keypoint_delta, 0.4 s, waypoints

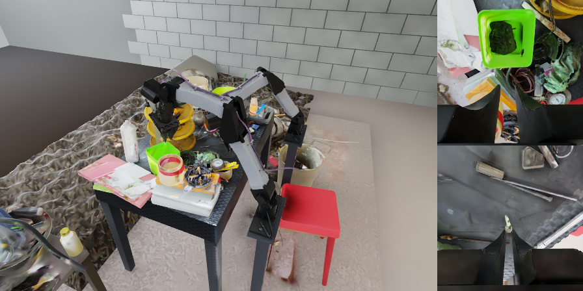R 46 781 1058, 4 98 20, 98 -8 19, 9. L -216 591 880, -29 89 34, 76 0 65, 22. Camera 807, -1 58 81, 100 1 0

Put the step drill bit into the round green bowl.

R508405514478491526459495528 L500500500497500497504500503
